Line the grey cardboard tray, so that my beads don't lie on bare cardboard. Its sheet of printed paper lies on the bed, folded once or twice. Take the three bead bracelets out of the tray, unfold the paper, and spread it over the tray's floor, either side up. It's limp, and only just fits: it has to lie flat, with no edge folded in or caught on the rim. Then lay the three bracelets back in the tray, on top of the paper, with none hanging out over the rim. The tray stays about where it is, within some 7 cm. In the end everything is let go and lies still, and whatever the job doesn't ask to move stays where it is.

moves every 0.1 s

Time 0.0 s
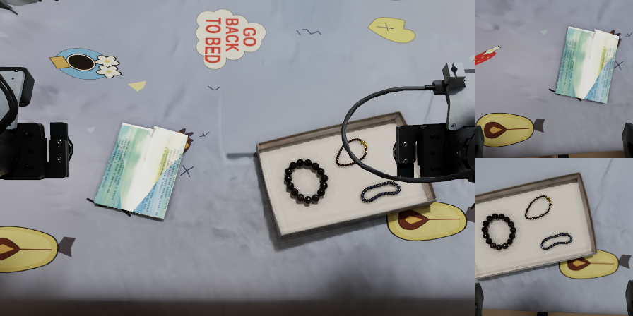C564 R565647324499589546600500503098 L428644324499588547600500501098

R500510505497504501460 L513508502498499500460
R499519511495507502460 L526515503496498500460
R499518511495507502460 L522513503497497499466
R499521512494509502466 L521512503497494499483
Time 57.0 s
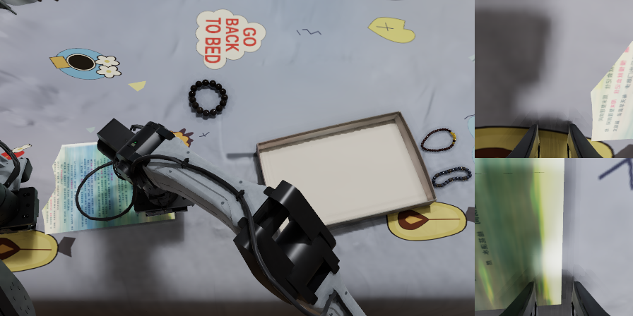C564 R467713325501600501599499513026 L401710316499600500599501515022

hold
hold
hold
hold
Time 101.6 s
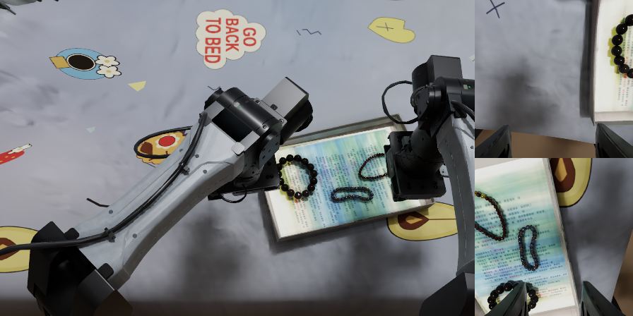C564 R563679323500600499502499400038 L498678324495599514598503518060

R502496501
R501497500
R500498500
hold
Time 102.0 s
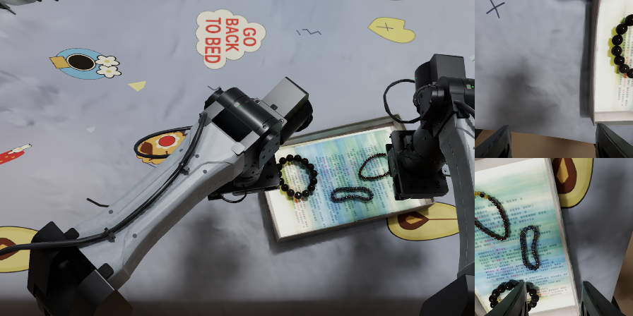C564 R563679323500600500502500400038 L498678324495599514598503518060

hold
hold
hold
hold
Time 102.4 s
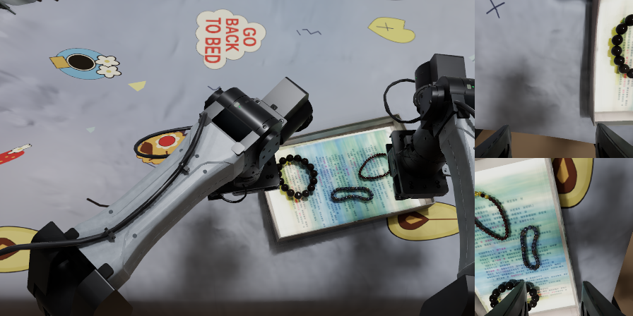C564 R563678323500600500502500400038 L498678324495599514598503518060

hold
hold
hold
hold
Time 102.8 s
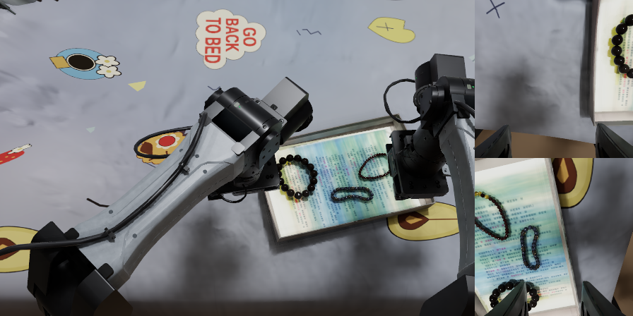C564 R563678323500600500502500400038 L498678324495599514598503518060

hold
hold
hold
hold
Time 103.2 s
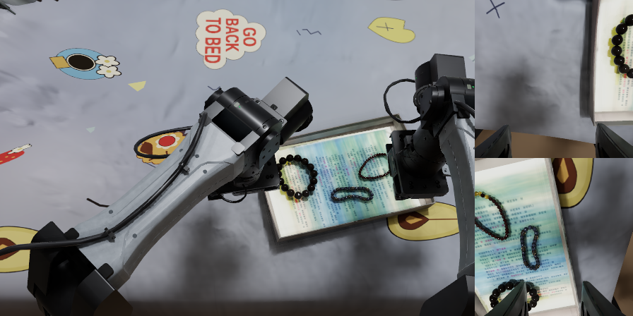C564 R563678323500600500502500400038 L498678324495599514598503518060

done
